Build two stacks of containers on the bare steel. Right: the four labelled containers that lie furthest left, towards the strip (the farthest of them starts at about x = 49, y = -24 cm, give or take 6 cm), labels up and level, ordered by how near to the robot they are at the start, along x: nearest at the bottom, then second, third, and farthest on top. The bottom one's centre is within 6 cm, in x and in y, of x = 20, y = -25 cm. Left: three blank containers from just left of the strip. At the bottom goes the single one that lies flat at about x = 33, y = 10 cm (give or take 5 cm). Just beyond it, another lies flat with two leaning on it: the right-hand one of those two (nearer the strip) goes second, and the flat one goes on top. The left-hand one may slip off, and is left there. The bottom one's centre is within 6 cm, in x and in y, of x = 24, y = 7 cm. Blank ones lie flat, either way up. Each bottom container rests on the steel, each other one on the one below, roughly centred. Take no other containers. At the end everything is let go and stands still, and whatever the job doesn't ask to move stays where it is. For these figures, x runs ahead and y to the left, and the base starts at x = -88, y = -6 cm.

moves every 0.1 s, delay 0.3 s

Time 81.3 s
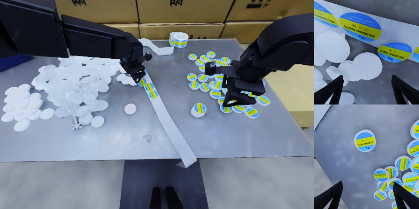C561 R553574302499600500528500596077e625498282 L465600350480598506563518425073e418512311

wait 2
L499505500499501501500
L497509501499502502500
L496512501
L496512499499501501500
L497511498
L498513495
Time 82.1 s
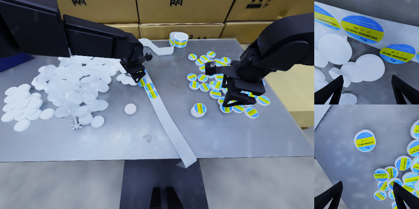C561 R553574302499600500528500596077e625498282 L464600351478597507561519423073e419512312

L498514494
L498514493
L498511495
L499508496e497511499
L499506496e497510499
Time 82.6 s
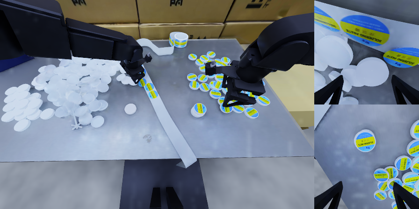C561 R553574302499600500528500596077e625498282 L463603352478597508560520423073e419513312

L501506495
L499504497
L499503497
L499503497
L499503498
